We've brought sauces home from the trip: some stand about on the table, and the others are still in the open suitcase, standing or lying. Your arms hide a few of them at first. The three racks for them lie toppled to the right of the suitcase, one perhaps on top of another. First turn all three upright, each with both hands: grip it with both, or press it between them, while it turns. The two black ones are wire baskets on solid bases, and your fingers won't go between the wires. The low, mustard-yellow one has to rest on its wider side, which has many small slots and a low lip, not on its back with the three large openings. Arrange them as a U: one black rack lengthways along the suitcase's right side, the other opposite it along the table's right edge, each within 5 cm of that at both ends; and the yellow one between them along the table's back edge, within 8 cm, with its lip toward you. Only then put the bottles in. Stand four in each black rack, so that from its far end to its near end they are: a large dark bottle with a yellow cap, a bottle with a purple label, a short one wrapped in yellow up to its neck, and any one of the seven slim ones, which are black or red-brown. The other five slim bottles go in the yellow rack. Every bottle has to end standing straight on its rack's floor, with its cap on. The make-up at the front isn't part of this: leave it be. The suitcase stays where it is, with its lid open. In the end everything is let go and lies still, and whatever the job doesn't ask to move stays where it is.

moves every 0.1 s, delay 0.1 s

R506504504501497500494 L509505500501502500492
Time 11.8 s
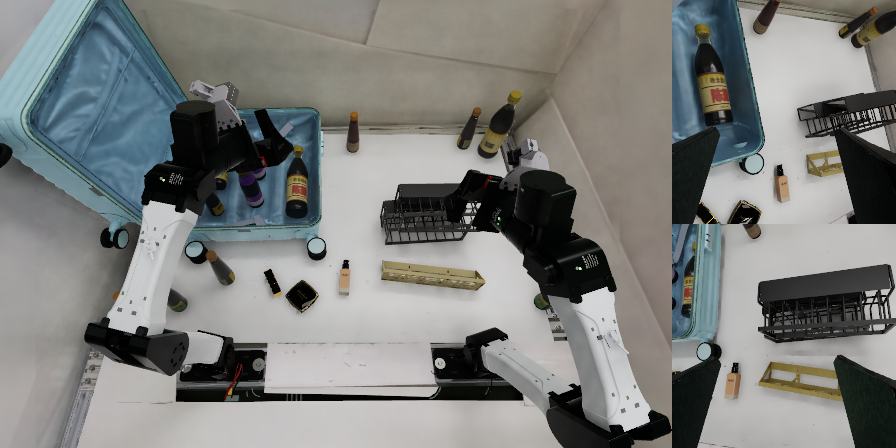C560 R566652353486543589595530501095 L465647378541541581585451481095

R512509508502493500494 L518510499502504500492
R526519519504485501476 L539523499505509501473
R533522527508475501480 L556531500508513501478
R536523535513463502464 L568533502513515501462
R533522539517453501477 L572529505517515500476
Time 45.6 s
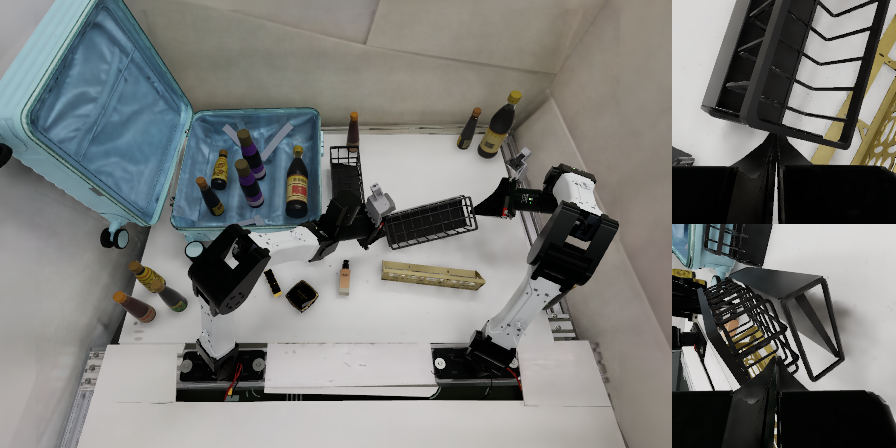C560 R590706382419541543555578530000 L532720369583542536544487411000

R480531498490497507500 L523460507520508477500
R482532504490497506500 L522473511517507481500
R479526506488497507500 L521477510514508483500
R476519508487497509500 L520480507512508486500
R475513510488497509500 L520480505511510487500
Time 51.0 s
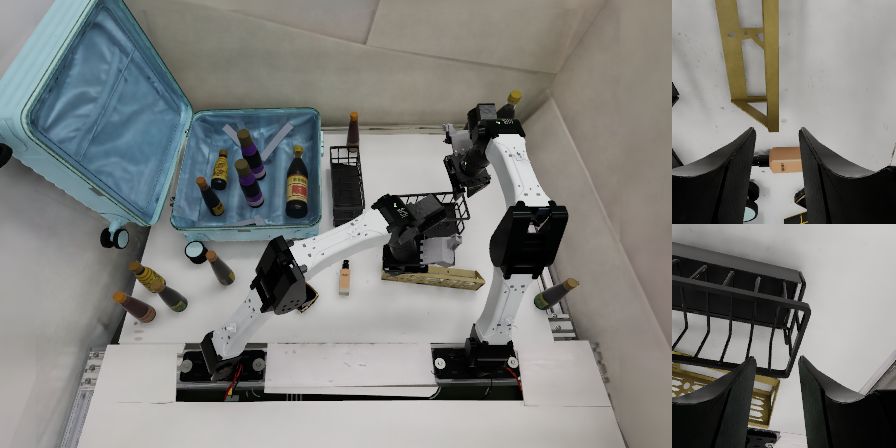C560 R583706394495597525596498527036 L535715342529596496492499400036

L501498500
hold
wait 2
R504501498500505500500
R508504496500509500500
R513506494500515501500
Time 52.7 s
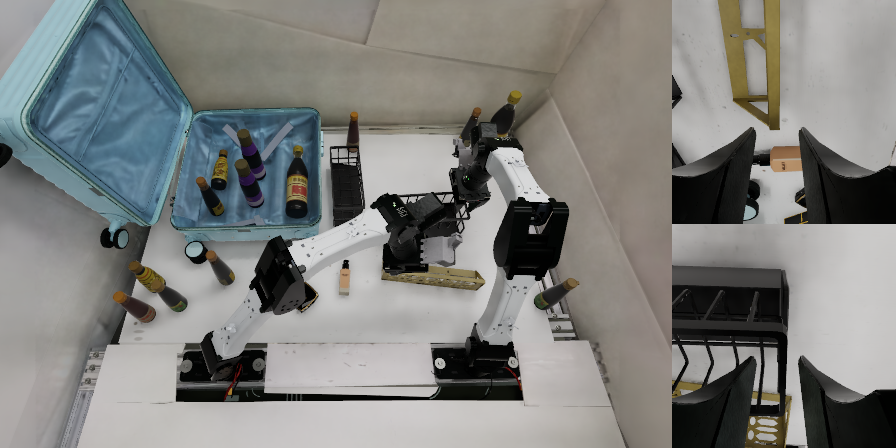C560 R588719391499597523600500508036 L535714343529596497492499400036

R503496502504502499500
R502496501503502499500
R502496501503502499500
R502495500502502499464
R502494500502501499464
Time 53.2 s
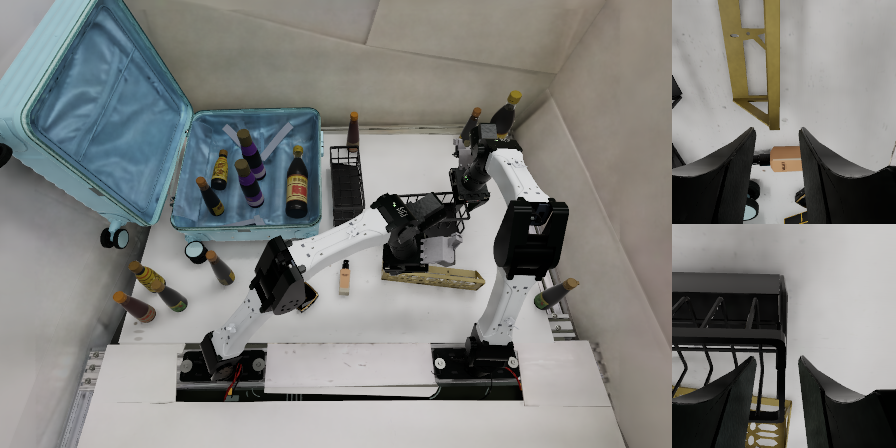C560 R588720392499597524600499507030 L535714343529596497492499400036

R502495500502501499477
R500496500
R499496501
R498496501
R499496501
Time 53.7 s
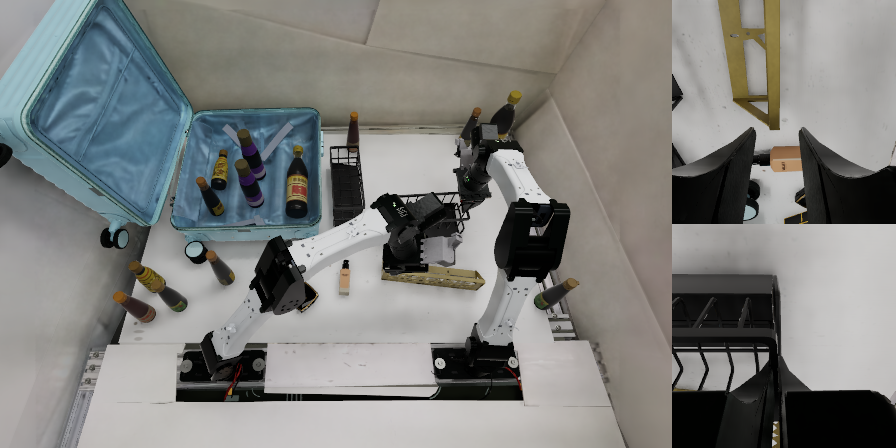C560 R589719392501597525600497505002 L535714343529596497492499400036

R499497501
R499497501
R498498501
R498485501
R498472501
R498461501
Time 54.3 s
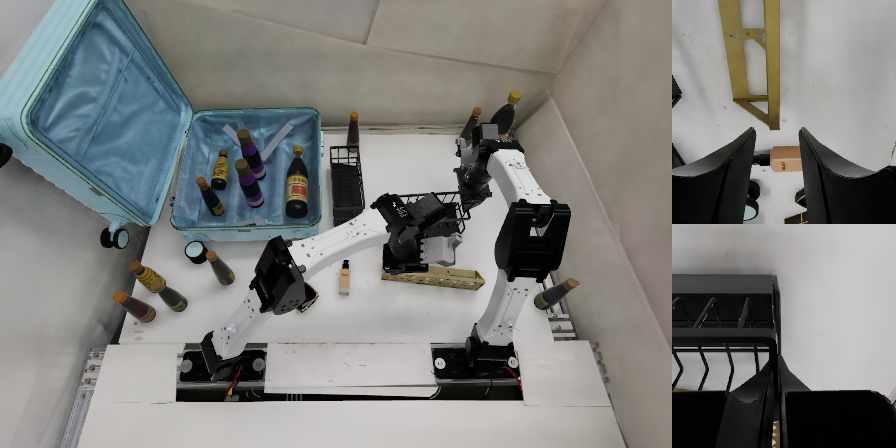C560 R590718392502597525600497505002 L535714343529596497492499400036

R498455502
R497469498
R497484494497499502499
R497497491496499502499
R497499494497499502499
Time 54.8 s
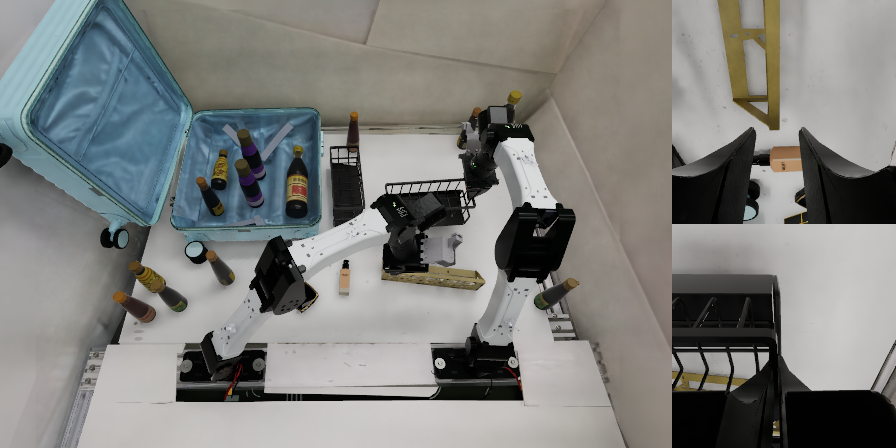C560 R590707393502596528600496505002 L535714342529596497492499400036

R497498498
R498498499
R498498500
R498498500
R506499500500506502499
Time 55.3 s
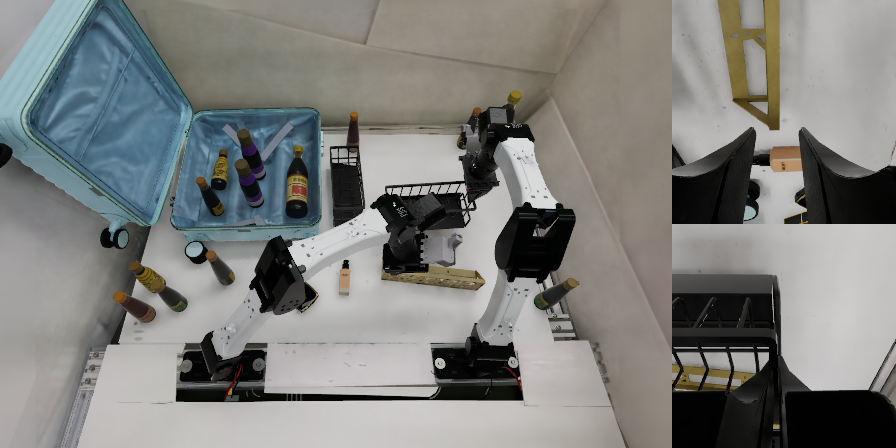C560 R590707392502597526600496505002 L535714342529596497492499400036

R515500498500512502499
R529502493500525501499
R540504490500536501499
R544505488500544500499
R545507486500549499499
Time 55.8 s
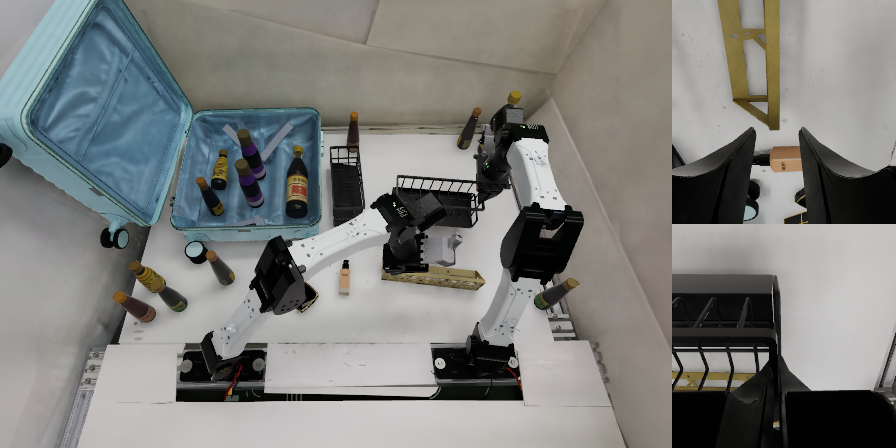C560 R599706390505597525599499484002 L535714342529596497492499400036

R540507489500551499499
R535508491500552499499
R531507496501552498499
R527509498500553498499
R524510502499553498499
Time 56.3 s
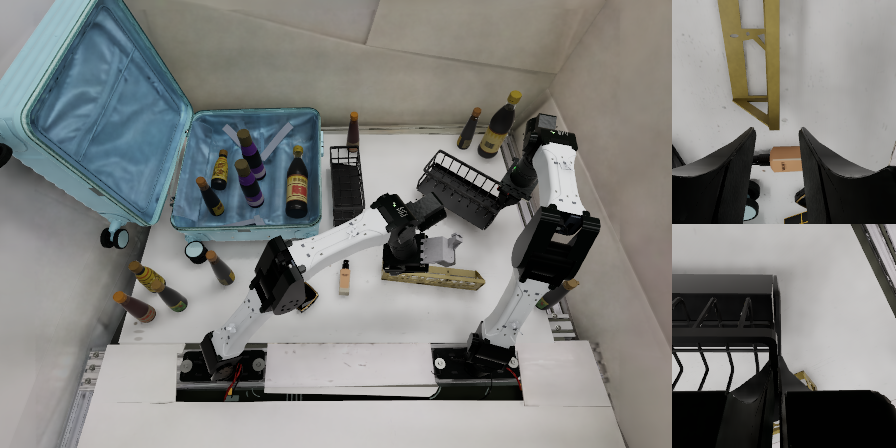C560 R614707385517597518574499432002 L535714342529596497492499400036

R523511508499554498499
R522513515499553498499
R522516518498553498499
R518516516497545498499
R516514513497537497499
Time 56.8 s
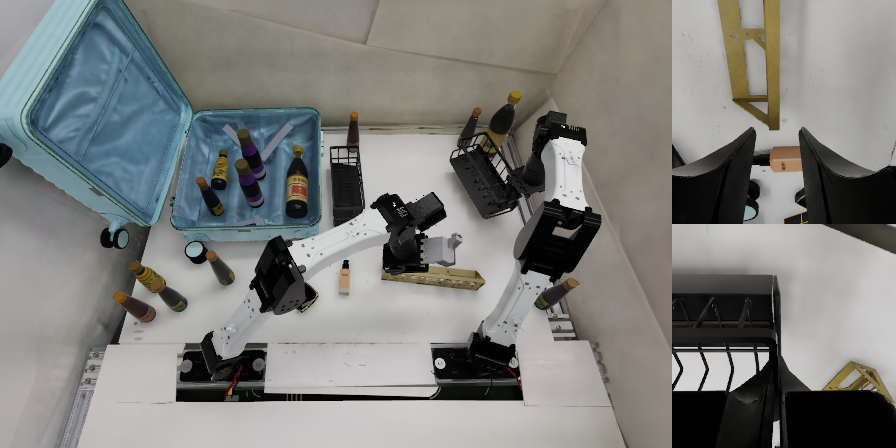C560 R620707387522597506524501403002 L535714342529596497492499400036

R512512506497525497499
R510511502497516496499
R509511501497509496499
R510511502497506495499
R511511503498504495499
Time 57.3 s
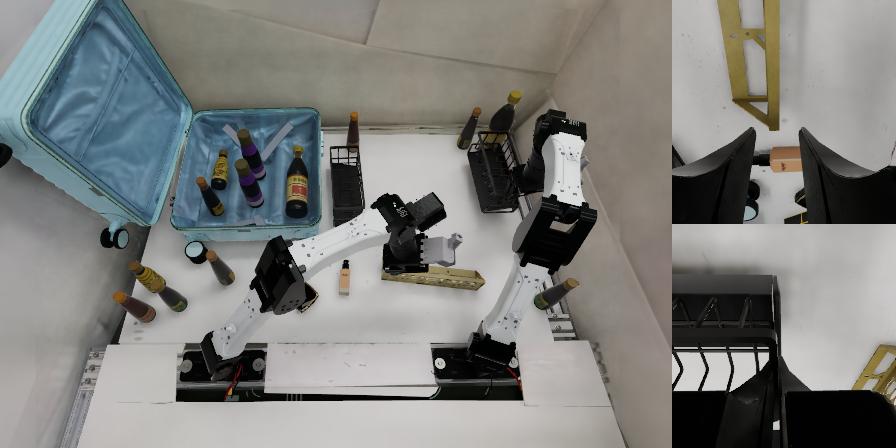C560 R621708388521598499501499400002 L535714342529596497492499400036

R511511504498503494499
R510511504498503495499
R509508504499502496499
R506503504501501497499
R503498504
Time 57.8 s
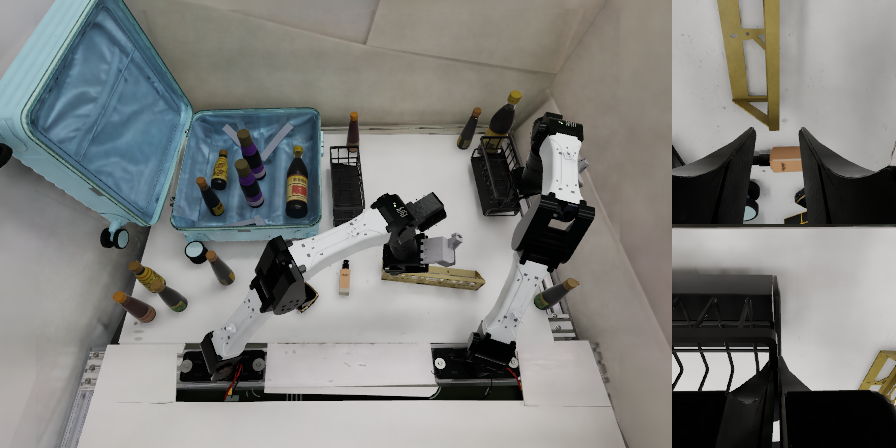C560 R623711388524597495497495400002 L535714342529596497492499400036

R502496503
R500496501
R499496499
R499496498
R499496498
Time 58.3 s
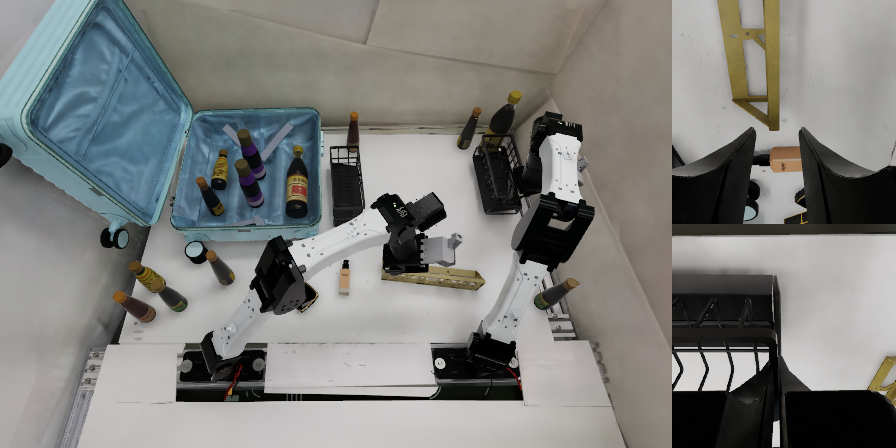C560 R624711389526597496497497400002 L535714342529596497492499400036

R499497498
R499497498
R499497498
R499497498
R499497498
R498497498
R499497498
R499499499
R499501499
R499502499
R499502499
